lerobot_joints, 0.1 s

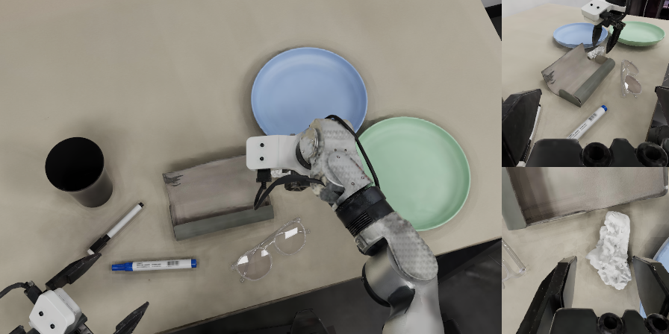R joints -63 -27 46 41 -13 30 73, 382 -107 32, 15 22 -96, 98 -13 12, 42. L joints 20 44 29 -35 -43 33 -55, 230 153 149, 57 -77 -27, -80 -60 1, 87. Camera 68 7 942, 34 -6 -94, -16 -99 0
{"right_j1.pos": -63.3, "right_j2.pos": -26.5, "right_j3.pos": 45.6, "right_j4.pos": 41.4, "right_j5.pos": -12.7, "right_j6.pos": 30.1, "right_j7.pos": 73.1, "right_grip.pos": 49, "left_j1.pos": 20.2, "left_j2.pos": 44.3, "left_j3.pos": 28.6, "left_j4.pos": -34.8, "left_j5.pos": -42.9, "left_j6.pos": 32.8, "left_j7.pos": -55.1, "left_grip.pos": 100}

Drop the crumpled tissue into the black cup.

{"right_j1.pos": -63.3, "right_j2.pos": -25.7, "right_j3.pos": 45.6, "right_j4.pos": 43.6, "right_j5.pos": -13.0, "right_j6.pos": 28.6, "right_j7.pos": 71.4, "right_grip.pos": 49, "left_j1.pos": 20.2, "left_j2.pos": 44.3, "left_j3.pos": 28.6, "left_j4.pos": -34.8, "left_j5.pos": -42.9, "left_j6.pos": 32.8, "left_j7.pos": -55.1, "left_grip.pos": 100}
